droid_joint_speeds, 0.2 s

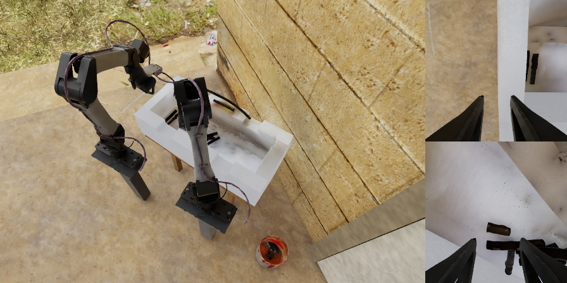R joints 42 123 76 -44 0 7, 275 36 433, -1 -2 -100, 58 -81 1, 50. L joints 12 84 54 -47 4 17, 288 257 550, 23 -3 -97, -10 -100 0, 30. Camera -252 -374 1401, 45 26 -85, 50 -87 0

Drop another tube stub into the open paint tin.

[0.00, 0.08, -0.03, 0.10, 0.00, 0.00, 0.43, 0.00, 0.00, 0.00, 0.00, 0.00, 0.00, 0.66]
